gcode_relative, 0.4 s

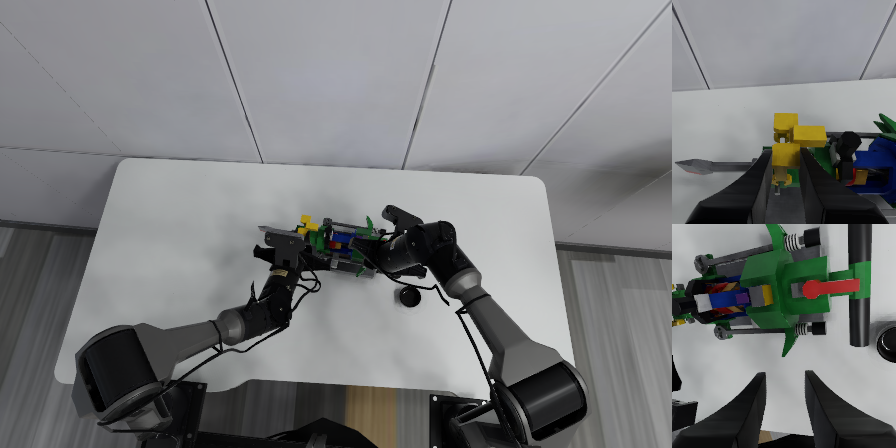R 295 -107 165, 8 33 -94, -25 -91 -34, 29. L 357 52 147, 85 -14 -50, -15 -99 3, 22. Camera 58 -45 958, 38 3 -92, 5 -100 -1

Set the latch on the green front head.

T1 G91 G1 X0.0 Y0.0 Z0.0 A0.0 B0.0 C0.0 S29.8
T2 G91 G1 X0.0 Y-0.3 Z-4.8 A0.0 B0.0 C0.0 S0.0
